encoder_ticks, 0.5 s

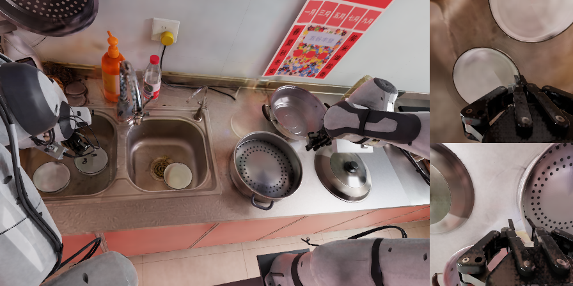R joints -3 -10 -16 -151 -5 141 -17, 400 -440 316, 0 0 -100, -1 100 0, 26. L joints 25 44 -14 -120 5 155 41, 515 371 61, -11 -16 -98, 55 82 -19, 5. Camera 2 203 1051, 47 -31 -83, -15 -95 27
2015,1932,1865,331,1987,3655,1852,26,2338,2549,1886,682,2104,3807,2520,5

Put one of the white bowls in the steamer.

2015,1932,1865,331,1987,3655,1852,26,2341,2541,1884,677,2102,3803,2522,0
